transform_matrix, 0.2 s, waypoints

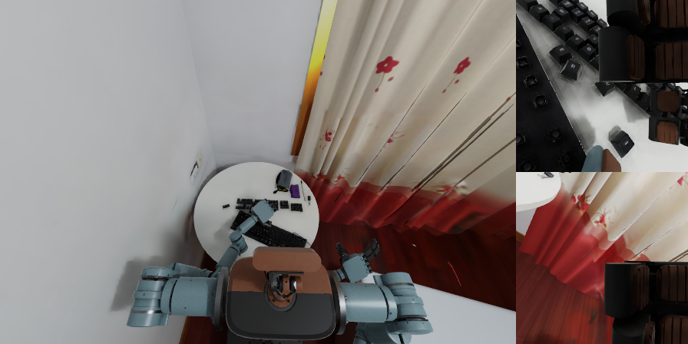R 276 -411 142, 78 1 -62, -4 100 -2, 145, tips -79 -43 124, -125 -204 92, -101 -217 86, -14 -82 62, 6 -92 53. L 499 14 34, 22 23 -95, 90 -41 11, 43, tips -73 76 106, -78 129 113, -55 142 112, -12 82 61, 8 92 54. Camera -103 67 1176, 64 1 -77, 3 -100 1
right matrix: -0.621 -0.036 0.783 0.276 -0.041 0.999 0.013 -0.411 -0.783 -0.024 -0.622 0.142; gripper: 0.145; thumb: -0.079 -0.043 0.124; index: -0.125 -0.204 0.092; middle: -0.101 -0.217 0.086; ring: -0.014 -0.082 0.062; little: 0.006 -0.092 0.053
left matrix: 0.366 0.904 0.221 0.499 0.882 -0.413 0.226 0.014 0.296 0.113 -0.949 0.034; gripper: 0.043; thumb: -0.073 0.076 0.106; index: -0.078 0.129 0.113; middle: -0.055 0.142 0.112; ring: -0.012 0.082 0.061; little: 0.008 0.092 0.054

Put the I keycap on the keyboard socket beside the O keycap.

right gripper: 0.144; index: -0.126 -0.204 0.092
left matrix: 0.364 0.903 0.228 0.500 0.881 -0.413 0.231 0.014 0.302 0.117 -0.946 0.035; thumb: -0.073 0.076 0.107; index: -0.078 0.128 0.113
